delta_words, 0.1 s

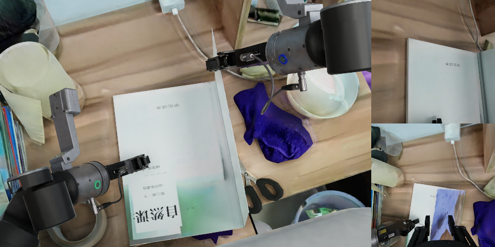R 59 660 333, -48 83 27, 87 41 28, 31. L -78 847 222, 49 78 40, 81 -57 13, 0. Camera 865, 0 94 33, 100 0 0

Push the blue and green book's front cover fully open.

R right 49 down 3 away 6 tipright 1 open 1 L left 1 down 3 near 1 tipaway 0
